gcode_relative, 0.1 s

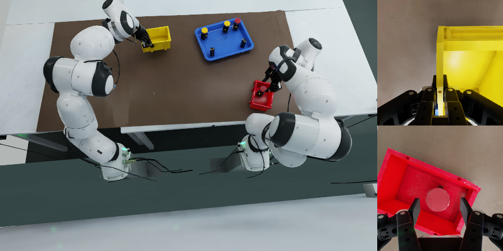R 289 -478 104, -4 27 -96, 100 6 -3, 62. L 603 155 109, 5 -43 -90, 99 10 0, 10. Camera -243 -16 1138, 30 -2 -95, -6 -100 0

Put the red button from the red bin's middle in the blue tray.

T1 G91 G1 X0.0 Y0.0 Z0.0 A0.0 B0.0 C0.0 S62.5
T2 G91 G1 X0.1 Y0.5 Z-0.3 A0.0 B0.0 C0.0 S0.0
